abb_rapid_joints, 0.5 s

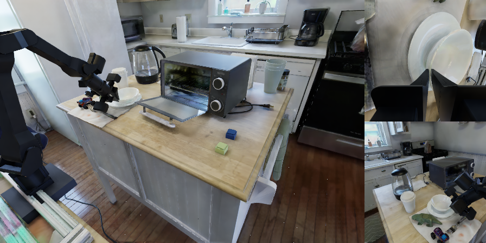R joints 18 105 62 -11 5 -83, 435 121 47, 59 9 -80, 79 12 60, 2. Camera -54 -561 413, 70 46 -55, 51 -86 -5
MoveAbsJ [17.7,104.7,62.3,-11.0,5.3,-82.9], vmax, fine, tool0;
g_MoveTo 2.2;

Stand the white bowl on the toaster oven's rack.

MoveAbsJ [17.9,102.3,63.2,-14.3,5.6,-82.5], vmax, fine, tool0;
g_MoveTo 0.0;
